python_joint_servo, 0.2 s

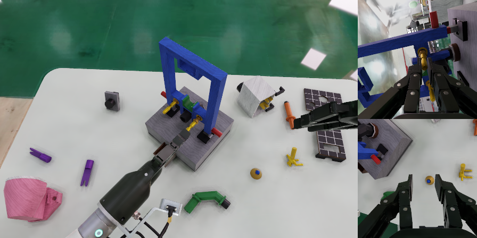R joints 144 -34 -115 73 -59 -64 101, 462 -260 223, 27 36 -89, 1 -93 -37, 34. L joints -52 59 87 -57 -56 59 -157, 465 4 157, 76 -65 -1, 13 17 -98, 9. Camera 238 -3 651, 49 4 -87, 2 -100 -3
right.servo_j([2.507, -0.588, -2.010, 1.273, -1.032, -1.125, 1.763])
right.gripper.move(0.034)
left.servo_j([-0.905, 1.036, 1.514, -0.995, -0.970, 1.022, -2.739])
left.gripper.move(0.009)

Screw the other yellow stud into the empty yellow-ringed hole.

right.gripper.move(0.035)
left.servo_j([-0.912, 1.042, 1.513, -0.994, -0.972, 1.013, -2.739])
left.gripper.move(0.000)
